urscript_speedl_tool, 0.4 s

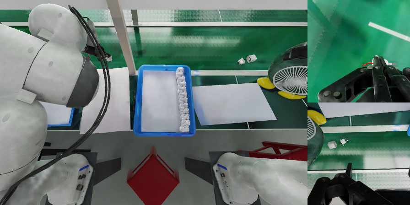R 445 327 266, -1 88 48, -100 -2 2, 87. L -286 676 563, 48 83 27, 35 10 -93, 4. Camera 725, 0 94 34, 100 0 0

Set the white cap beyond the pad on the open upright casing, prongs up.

speedl(in_tool([0.000, 0.000, 0.000, 0.00, 0.00, 0.00]), a=5) # right
rq_move(0) # right
speedl(in_tool([-0.020, 0.009, -0.014, -0.42, 0.19, 0.52]), a=5) # left
rq_move(255) # left
